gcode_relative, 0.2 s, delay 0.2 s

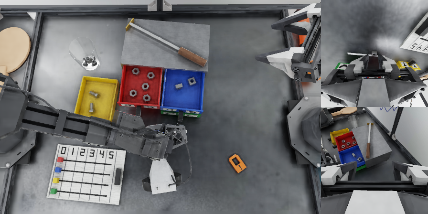R 141 -220 265, 40 68 -62, 87 -50 1, 76. L -12 21 17, 26 5 -96, -16 99 1, 31. Camera -127 -1 688, 29 1 -96, 0 -100 -1

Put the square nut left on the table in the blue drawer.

T2 G91 G1 X0.4 Y-0.5 Z-0.3 A0.0 B0.0 C0.0 S31.8
